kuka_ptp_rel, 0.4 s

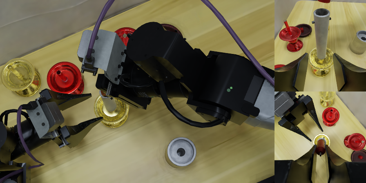R joints 42 88 85 -34 -11 -6, 298 0 263, 45 66 -60, 82 -58 -3, 16. L joints -19 102 35 63 65 3, 303 46 139, 11 -99 -3, -99 -11 2, 49. Camera 117 23 958, 22 -9 -97, -38 -92 0

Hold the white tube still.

R: PTP_REL {A1 0.19, A2 -0.02, A3 -0.02, A4 0.00, A5 0.38, A6 -0.15}
R: GRIP(0.5)
L: PTP_REL {A1 -0.03, A2 0.15, A3 0.05, A4 0.07, A5 0.00, A6 0.00}
L: GRIP(49.5)
